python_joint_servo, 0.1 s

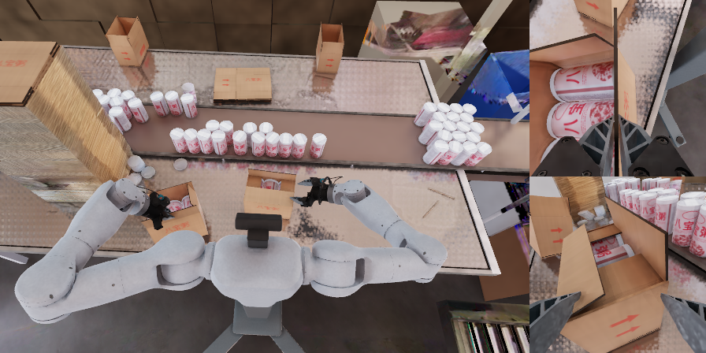R joints -58 -14 30 -105 61 8 37, 378 -137 154, 29 82 -49, 89 -42 -17, 82. L joints 37 31 -18 -125 -41 14 -59, 214 342 204, 13 -39 -91, -93 -37 2, 3. Camera -180 -14 1222, 50 1 -86, 4 -100 2
right.servo_j([-1.016, -0.244, 0.522, -1.833, 1.062, 0.131, 0.642])
right.gripper.move(0.082)
left.servo_j([0.640, 0.539, -0.315, -2.178, -0.719, 0.239, -1.036])
left.gripper.move(0.003)

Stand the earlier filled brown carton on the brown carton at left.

left.servo_j([0.632, 0.452, -0.400, -2.082, -0.723, 0.272, -1.105])
left.gripper.move(0.000)
